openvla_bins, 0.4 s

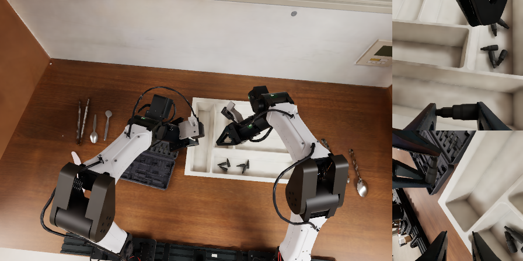R 86 39 762, -72 44 54, 58 -5 81, 22. L -4 31 780, 70 21 68, 9 92 -37, 33. Camera 845, 2 -43 -90

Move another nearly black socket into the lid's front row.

142 138 132 156 131 79 58 103 129 136 128 101 153 76
